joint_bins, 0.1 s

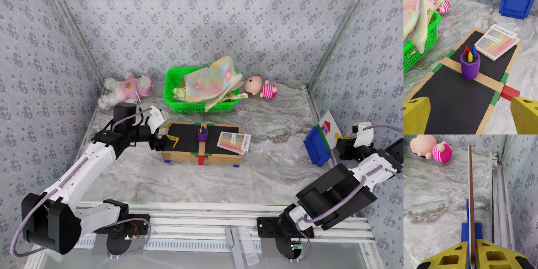R joints -60 78 54 -31 -55 -49, 275 -504 192, 87 11 -48, 13 -99 1, 3. L joints -16 64 49 -23 42 28, 277 116 218, 40 -79 -47, -89 -46 1, 69. Camera -171 -8 869, 56 2 -83, 3 -100 -1

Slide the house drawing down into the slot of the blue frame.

128 128 127 128 127 128 0 128 128 128 128 128 128 191
